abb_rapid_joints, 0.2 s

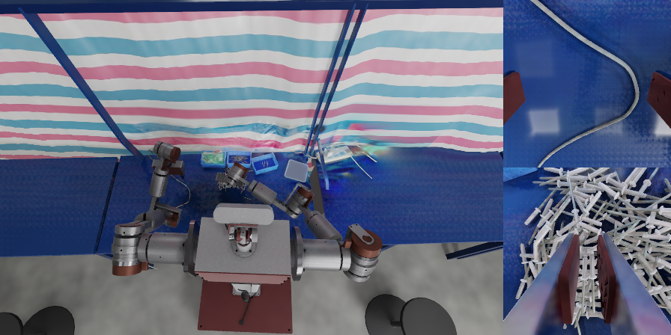R joints 151 -114 -148 -50 18 82 72, 504 121 34, 48 10 -87, -15 -97 -19, 11. L joints -115 -88 105 -109 -12 133 -20, 460 422 107, -2 0 -100, -1 -100 0, 84. Camera -176 -26 1421, 48 1 -88, 4 -100 1
T_ROB_R: MoveAbsJ [150.5,-114.3,-148.2,-50.1,18.5,82.0,72.1], vmax, fine, tool0;
T_ROB_R: g_MoveTo 10.8;
T_ROB_L: MoveAbsJ [-114.6,-87.5,105.0,-108.8,-11.5,132.7,-19.8], vmax, fine, tool0;
T_ROB_L: g_MoveTo 84.0;

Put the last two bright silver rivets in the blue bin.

T_ROB_R: MoveAbsJ [150.2,-114.2,-148.2,-50.0,18.5,81.7,72.1], vmax, fine, tool0;
T_ROB_R: g_MoveTo 10.0;
